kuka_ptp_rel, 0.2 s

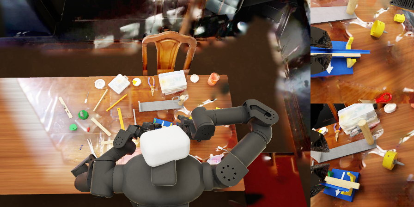R joints -87 -51 89 -147 65 -75 62, 305 -114 226, 47 19 -86, -88 16 -44, 23. L joints 2 37 -43 -135 -45 31 -61, 286 -10 104, 21 -58 -78, -87 25 -42, 9. Camera 28 25 1325, 33 0 -94, -2 -100 0

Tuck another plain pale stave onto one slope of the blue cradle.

R: PTP_REL {A1 0.06, A2 0.01, A3 -0.01, A4 0.02, A5 0.01, A6 -0.02, A7 0.04}
R: GRIP(23.2)
L: PTP_REL {A1 0.18, A2 0.10, A3 -0.01, A4 0.90, A5 0.38, A6 -0.73, A7 1.02}
L: GRIP(0.0)
